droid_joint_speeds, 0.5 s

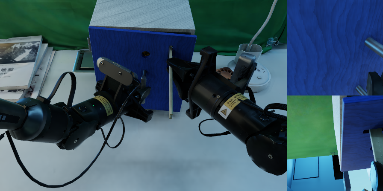R joints 37 93 -39 2 -47 93, 373 -32 216, 82 56 -7, -10 2 -99, 12. L joints -33 107 -47 15 -38 -5, 408 27 115, 73 -60 -32, -64 -77 -1, 12. Camera 7 41 516, 69 -3 -72, -1 -100 3

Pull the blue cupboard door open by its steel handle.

[0.02, 0.00, 0.00, 0.04, 0.00, -0.02, 1.00, 0.00, 0.00, 0.00, 0.00, 0.00, 0.00, 0.92]
